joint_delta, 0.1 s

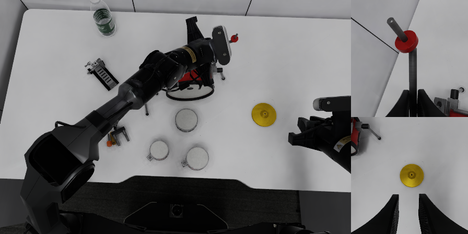R joints 10 60 -55 0 55 0, 268 -265 274, 57 11 -82, 16 -99 -2, 18. L joints -40 117 -100 -4 22 46, 472 -60 222, 61 -53 -59, -79 -35 -50, 7. Camera 100 16 864, 27 2 -96, 6 -100 0

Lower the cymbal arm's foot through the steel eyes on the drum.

R499500500500500499501 L496521460465520497493
